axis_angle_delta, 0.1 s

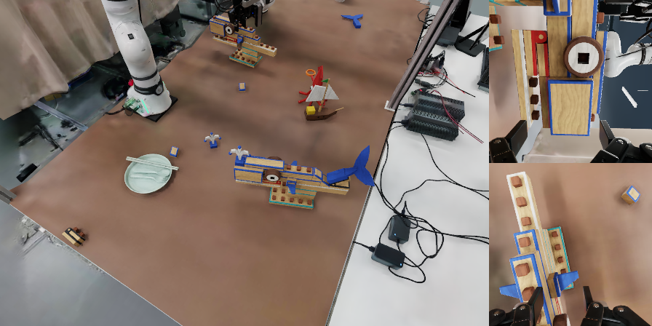R 187 -33 202, 1 -3 -100, -22 -97 2, 50. L 48 99 137, -24 -97 0, 2 -1 100, 83. Camera 838 -1160 901, -28 50 -82, 88 48 -1

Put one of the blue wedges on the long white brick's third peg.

right position: 2.0 -4.1 -2.0; rotation: 0.11 0.00 -0.99 10.0; gripper: 6.0
left position: 0.1 0.6 0.8; rotation: -0.27 -0.96 0.08 0.7; gripper: 8.4
